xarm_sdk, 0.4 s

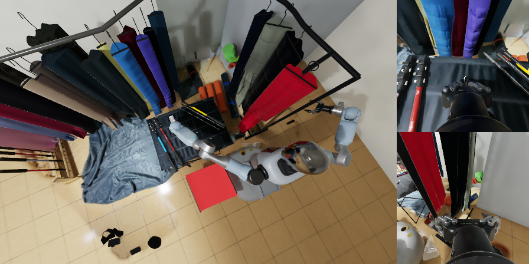R 294 -580 212, 71 39 -59, 48 -88 0, 104. L 736 554 13, 53 0 -85, 0 -100 0, 8. Camera 219 509 1412, 21 -9 -97, -42 -91 0
right.set_servo_cartesian([293.8, -580.0, 211.6, 179.6, -53.6, 29.2])
right.set_gripper_position(850)
left.set_servo_cartesian([735.8, 554.2, 13.5, -179.9, -32.3, 0.0])
left.set_gripper_position(68)

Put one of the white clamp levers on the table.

left.set_servo_cartesian([737.9, 551.1, 13.5, -180.1, -32.5, -0.2])
left.set_gripper_position(0)
